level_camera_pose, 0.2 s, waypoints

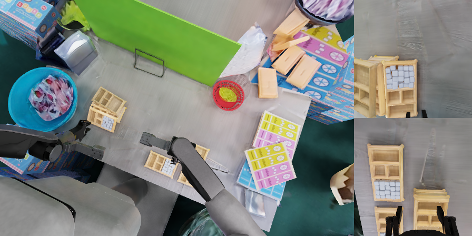R 3 994 32, -2 100 -1, 37 2 93, 63. L -379 1016 140, 16 89 42, -33 45 -83, 20. Camera 1071, 0 99 17, 100 0 0
R501748258498600499537502593063 L405754285516589542467545417020

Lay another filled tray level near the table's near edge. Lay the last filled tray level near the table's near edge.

R516746266500600500538500592070 L408751285519585550469553421021
